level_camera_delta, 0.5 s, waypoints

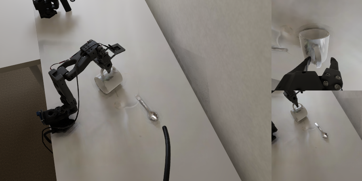R -112 735 571, 14 98 13, -70 0 71, 43. Camera 845, 0 84 54, 100 -1 0

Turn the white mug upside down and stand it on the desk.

R515503519495499505491
